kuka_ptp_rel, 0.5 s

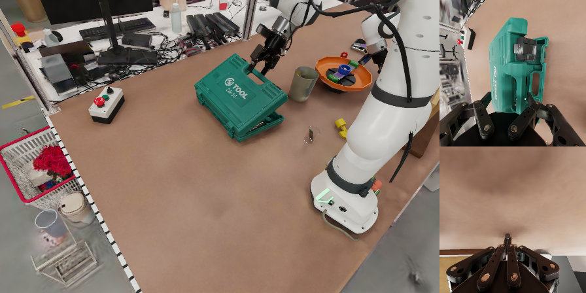R joints 8 25 17 -139 7 118 12, 217 -356 16, -71 -11 -69, 16 -99 0, 4. L joints -4 14 -22 -122 40 114 -44, 515 428 172, 4 54 -84, -7 -84 -54, 88. Camera -51 1145 757, 46 -46 -76, -63 -77 8

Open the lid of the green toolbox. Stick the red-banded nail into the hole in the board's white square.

R: GRIP(0.0)
L: PTP_REL {A1 5.39, A2 -8.75, A3 1.12, A4 -2.52, A5 -8.87, A6 3.08, A7 12.62}
L: GRIP(82.5)
